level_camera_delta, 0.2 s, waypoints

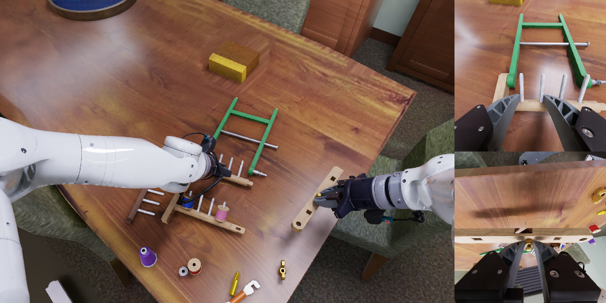R 232 707 374, -59 74 32, -62 -16 -77, 13. L -42 769 509, 21 82 53, 93 0 -36, 36. Camera 804, 0 81 59, 100 0 0

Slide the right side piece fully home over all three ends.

R493492501493517507487 L500500500500500500464
